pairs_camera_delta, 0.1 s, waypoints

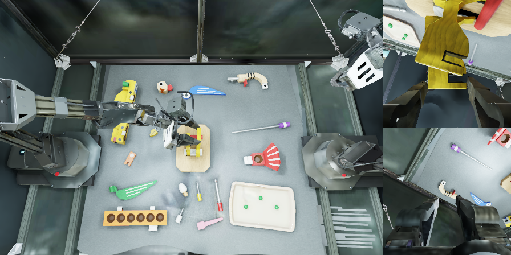R 380 -127 579, -17 6 98, -80 57 -17, 26. L 17 23 730, 88 28 39, 1 -81 58, 49. Camera 828, 0 -32 -95

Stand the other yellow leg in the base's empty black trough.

R: position x=+0 y=+0 z=+0 rotation rx=+0.0 ry=+0.0 rz=-0.2 grip=+1 | L: position x=-1 y=+1 z=+5 rotation rx=-0.2 ry=-0.7 rz=+0.3 grip=-42
